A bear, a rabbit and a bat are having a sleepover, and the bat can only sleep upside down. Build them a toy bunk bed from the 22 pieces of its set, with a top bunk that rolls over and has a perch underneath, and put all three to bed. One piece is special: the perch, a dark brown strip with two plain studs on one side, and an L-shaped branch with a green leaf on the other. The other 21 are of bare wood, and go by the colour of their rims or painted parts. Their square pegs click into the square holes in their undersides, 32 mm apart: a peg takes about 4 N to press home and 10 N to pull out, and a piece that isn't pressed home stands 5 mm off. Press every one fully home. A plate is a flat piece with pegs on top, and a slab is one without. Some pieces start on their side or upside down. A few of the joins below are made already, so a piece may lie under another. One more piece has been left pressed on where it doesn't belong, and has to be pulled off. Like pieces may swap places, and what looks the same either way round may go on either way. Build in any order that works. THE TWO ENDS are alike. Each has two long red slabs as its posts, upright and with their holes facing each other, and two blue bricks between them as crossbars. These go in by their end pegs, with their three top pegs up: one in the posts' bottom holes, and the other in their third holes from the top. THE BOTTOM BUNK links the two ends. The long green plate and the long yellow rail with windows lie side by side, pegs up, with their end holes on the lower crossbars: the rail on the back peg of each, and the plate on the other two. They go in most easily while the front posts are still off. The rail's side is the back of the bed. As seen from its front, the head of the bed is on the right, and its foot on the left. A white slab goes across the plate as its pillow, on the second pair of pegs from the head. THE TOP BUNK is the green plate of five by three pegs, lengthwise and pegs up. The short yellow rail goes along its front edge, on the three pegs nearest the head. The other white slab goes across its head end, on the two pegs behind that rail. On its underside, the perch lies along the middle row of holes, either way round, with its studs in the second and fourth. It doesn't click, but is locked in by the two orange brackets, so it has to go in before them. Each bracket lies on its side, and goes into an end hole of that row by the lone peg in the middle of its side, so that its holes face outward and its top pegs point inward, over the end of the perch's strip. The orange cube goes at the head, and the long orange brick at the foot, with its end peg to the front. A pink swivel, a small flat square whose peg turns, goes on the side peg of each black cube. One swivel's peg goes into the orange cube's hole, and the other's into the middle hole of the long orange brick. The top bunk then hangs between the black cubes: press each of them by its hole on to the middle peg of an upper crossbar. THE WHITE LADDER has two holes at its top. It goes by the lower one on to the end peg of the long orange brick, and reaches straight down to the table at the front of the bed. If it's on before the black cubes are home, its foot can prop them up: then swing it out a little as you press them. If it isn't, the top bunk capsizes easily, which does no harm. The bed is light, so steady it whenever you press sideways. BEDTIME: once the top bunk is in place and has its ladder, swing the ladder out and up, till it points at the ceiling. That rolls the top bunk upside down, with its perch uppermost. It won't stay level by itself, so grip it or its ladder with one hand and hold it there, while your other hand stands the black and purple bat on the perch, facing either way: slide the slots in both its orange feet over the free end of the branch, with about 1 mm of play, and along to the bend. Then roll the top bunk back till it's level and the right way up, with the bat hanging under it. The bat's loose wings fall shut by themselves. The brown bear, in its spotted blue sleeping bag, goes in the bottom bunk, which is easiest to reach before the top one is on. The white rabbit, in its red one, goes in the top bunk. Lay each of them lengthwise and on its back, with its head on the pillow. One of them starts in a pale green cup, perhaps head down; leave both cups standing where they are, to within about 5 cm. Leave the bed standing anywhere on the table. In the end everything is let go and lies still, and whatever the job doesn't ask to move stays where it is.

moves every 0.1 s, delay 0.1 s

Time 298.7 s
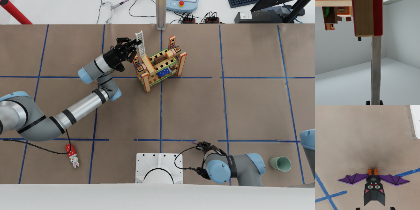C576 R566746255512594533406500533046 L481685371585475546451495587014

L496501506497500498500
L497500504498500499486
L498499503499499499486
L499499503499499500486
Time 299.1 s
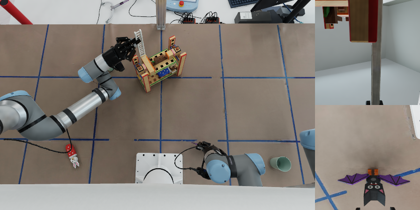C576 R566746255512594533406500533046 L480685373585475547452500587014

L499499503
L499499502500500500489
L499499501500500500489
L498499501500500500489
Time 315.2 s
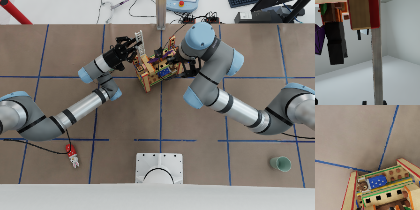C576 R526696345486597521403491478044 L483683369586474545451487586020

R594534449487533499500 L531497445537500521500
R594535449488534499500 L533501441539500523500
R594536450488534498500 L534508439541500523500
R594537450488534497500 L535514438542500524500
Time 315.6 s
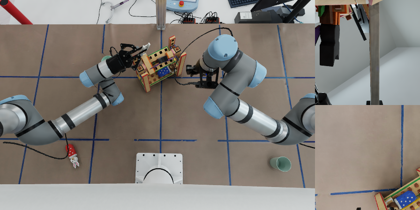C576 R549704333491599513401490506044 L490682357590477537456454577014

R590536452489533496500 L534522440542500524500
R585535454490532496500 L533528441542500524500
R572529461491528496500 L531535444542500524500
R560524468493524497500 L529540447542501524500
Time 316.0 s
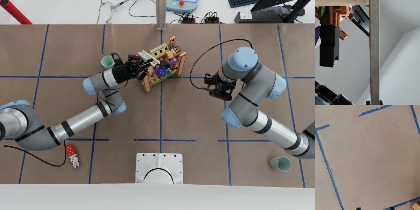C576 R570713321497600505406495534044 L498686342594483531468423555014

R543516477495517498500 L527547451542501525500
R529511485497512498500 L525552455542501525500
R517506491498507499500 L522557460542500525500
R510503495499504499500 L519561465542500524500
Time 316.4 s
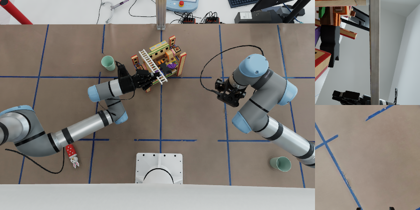C576 R582718315499600500413499549044 L504696331596493526486404524014

R505501498 L516565471542500524500
R503500499 L513567476542501524500
R502500500 L508571483542500525500
R502499500 L505573489542500526500
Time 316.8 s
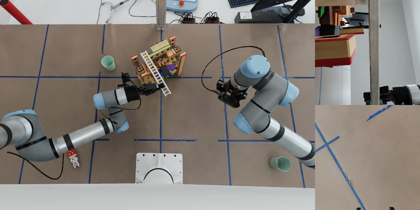C576 R583719314500600500414500551044 L509711323597503525506401488014

R502499500 L501572496539498528500
L498571501537496531500
L495567507532492534506
L492564511528487537506
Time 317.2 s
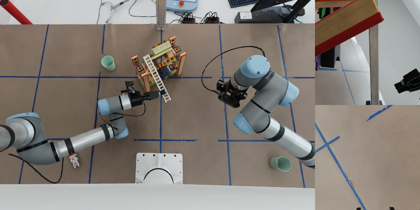C576 R583719314500600500414500551044 L509728322594515530527414457014

L491556514523482537510
L489551516520478537510
L488544518517475535509
L487539518515473533508
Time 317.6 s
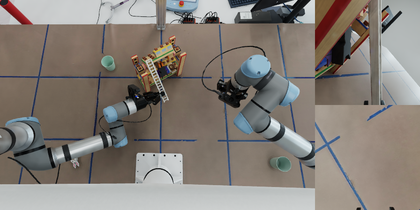C576 R583718314500600500414500551044 L508742326581534548557437447021

L487534519515473530508
L486531519515473527507
L487527520516476524507
L487525521517478521506
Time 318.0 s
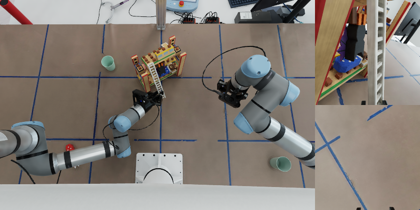C576 R584718314500600500414500551044 L505751331558544569581461457028

L487524521517481519500
L487521521517484516500
L489518518515488513500
L490515516514491511500
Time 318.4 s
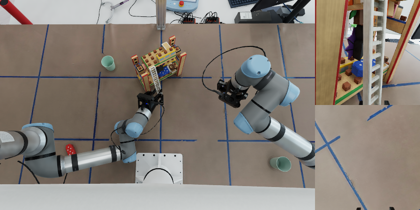C576 R584718314500600500414500551044 L501757336538541583592480467033

L493511512510494508500
L495508509507496506500
L497505504505498503500
L498502501503499502500
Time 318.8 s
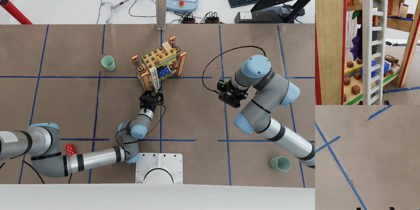C576 R584718314500600500414500551044 L499759340530535589595490472033

L498500495
L498498492
L496496487
L495495484
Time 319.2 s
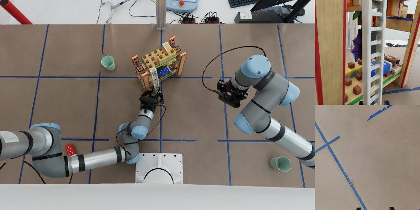C576 R584718314500600500414500551044 L499759339529534590596492472033

L495495483
L495495483
L496496486
L497497489
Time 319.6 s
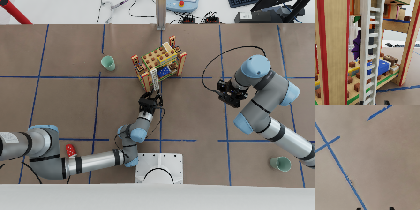C576 R583718314500600500414500551044 L498758336529534590596492472033

L498499493
L498500495
L499500497
L499501498
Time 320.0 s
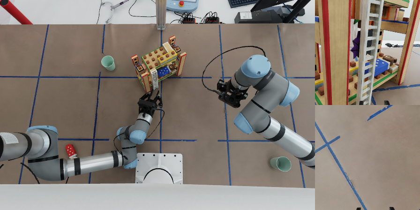C576 R583718314500600500414500551044 L497757334529534590596492472033

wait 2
L499500498
L499500497
L497498491
L496496487
L489493474497500500515
L482490464495500499515
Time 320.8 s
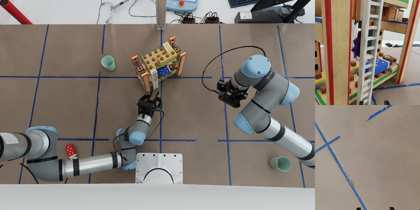C576 R583718314500600500414500551044 L496757332529534590596492472033

L468489451488500497515
L456490442482500496515
L443492436476499495505
L434494432471498494500
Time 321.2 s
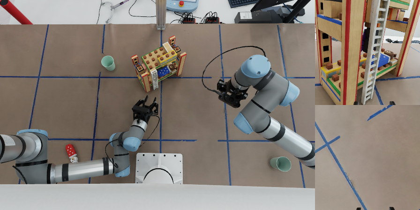C576 R583718314500600500414500551044 L490755322530541586596488473048

L427496431469497494500
L423498431467496493500
L419499432467495494500
L418500432467494494500
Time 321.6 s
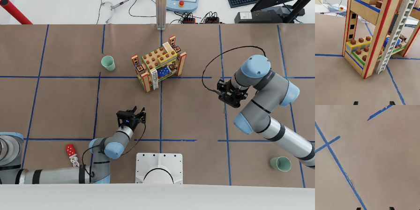C576 R583718314500600500414500551044 L473754305531559574595477479048

L416500433467493495500
L415500433468492495500
L415501433468491496500
L414501433468490496500
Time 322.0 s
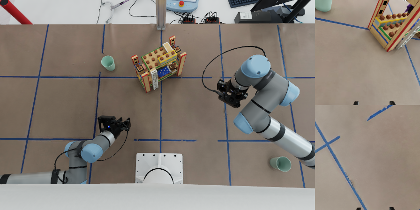C576 R583718314500600500414500551044 L452754290530576557595468492048

L414501434468489497500
L414501434469489498500
L414501434469488499500
L414501435468488500500
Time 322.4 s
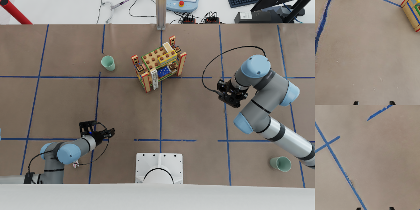C576 R583718314500600500414500551044 L432755274528588538594466509048

L414501435468488502500
L414501435467488503500
L414500437467488505500
L415500437466488506500
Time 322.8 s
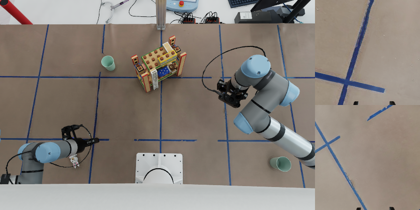C576 R583718314500600500414500551044 L411756258525596516592472526048

L419501441467488507500
L423501444467488508500
L435500453472490507500
L446500461476492507500
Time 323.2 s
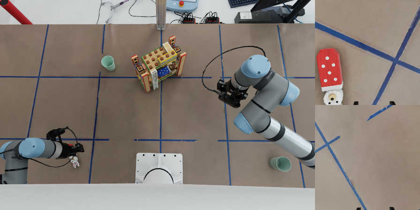C576 R583718314500600500414500551044 L392756244519598491590486541048

L461500472483494505500
L474500481488496504500
L484500489493498503500
L491500494496499502500
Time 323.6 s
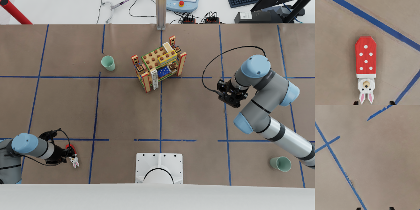C576 R583718314500600500414500551044 L381756237516596476588497547048

L494500497
L496500499
L497500500
L497500500
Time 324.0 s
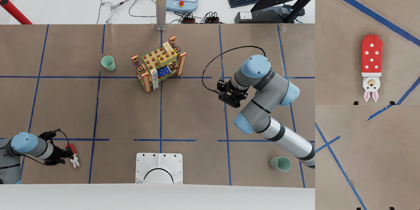C576 R583718314500600500414500551044 L380756236515595474588500548048

L498500500
L498501500
L498501500
L498501500
L498501500
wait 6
L500501500
L500503500
L500510502
L500517503
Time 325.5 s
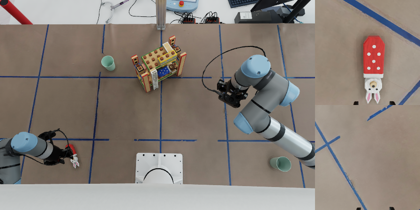C576 R583718314500600500414500551044 L379757236514595474588500548048

L501527502
L502535501
L503538498
L505539495
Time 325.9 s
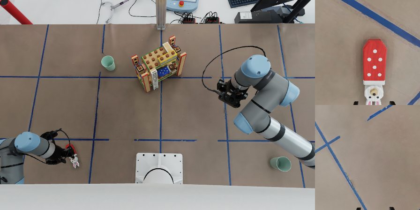C576 R583718314500600500414500551044 L379762236514595474588500548048

L505534494
L506530493
L505522495
L504515496
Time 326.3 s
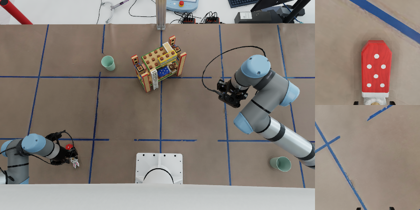C576 R583718314500600500414500551044 L379771235514595474588500548048

L503509497500500499492
L503505498500500499492
L503503499500500499460
L502502499500500499460
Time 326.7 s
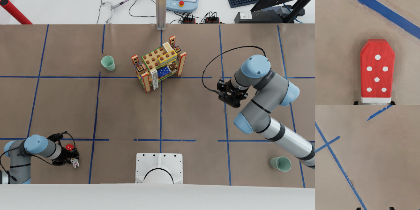C576 R583718314500600500414500551044 L380773234514595474588500548045

L502501499500500500460
L502501500500500500460
L502499500500500500465
L502497500500500500465
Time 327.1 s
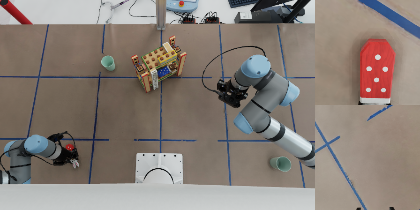C576 R583718314500600500414500551044 L380774234515595474588500548035

L502489500500500500465
L502481500
L501468500
L501458500
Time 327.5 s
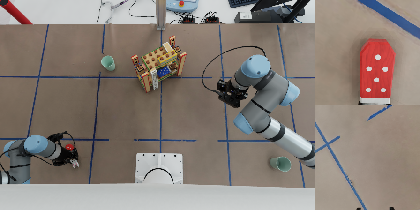C576 R583718314500600500414500551044 L380772234514595474588500548035

L501450499
L501445499
L501449499
L501453500
